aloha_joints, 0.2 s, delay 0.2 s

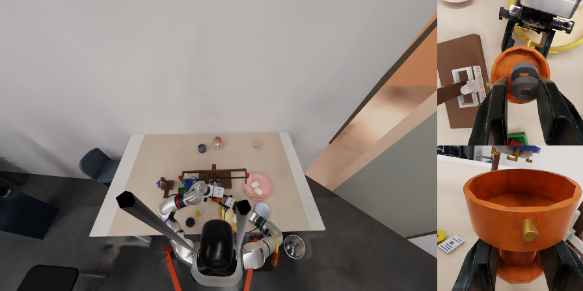R joints -43 -51 57 -6 42 -15 14, 304 18 114, 43 90 -8, 88 -40 26, 32. L joints -95 55 -52 -19 -29 62 -69, 283 23 196, 16 -44 -88, -96 13 -24, 21. Camera -71 -6 1077, 63 2 -78, 3 -100 0
[-1.659, 0.957, -0.901, -0.325, -0.503, 1.079, -1.205, 0.26, -0.744, -0.891, 0.996, -0.103, 0.739, -0.259, 0.244, 0.39]

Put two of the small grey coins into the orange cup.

[-1.594, 0.911, -0.922, -0.321, -0.480, 1.067, -1.137, 0.00, -0.744, -0.891, 0.996, -0.103, 0.739, -0.259, 0.244, 0.00]
